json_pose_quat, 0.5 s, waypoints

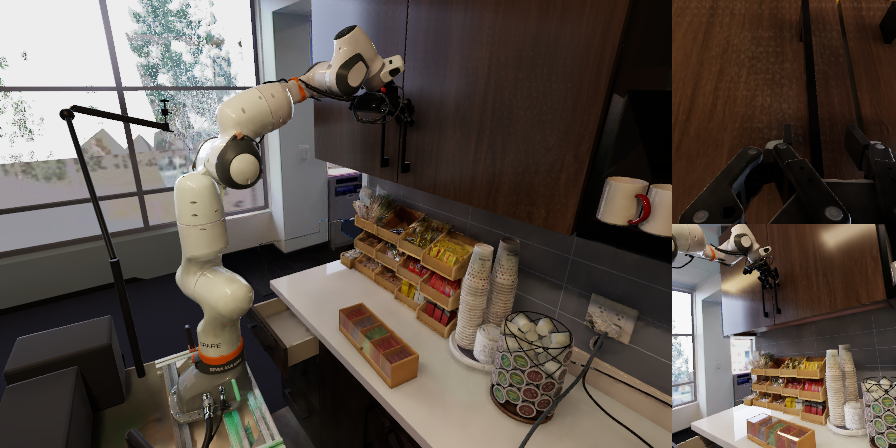R 665 70 822, 70 5 -71, -8 100 -1, 49. Camera -129 -869 929, 46 81 -36, 87 -50 0
{"arm": {"position": [0.665, 0.070, 0.822], "rotation": [0.382, -0.036, 0.923, 0.012], "gripper": 0.049}}

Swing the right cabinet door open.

{"arm": {"position": [0.664, 0.068, 0.821], "rotation": [0.382, -0.033, 0.924, 0.010], "gripper": 0.009}}
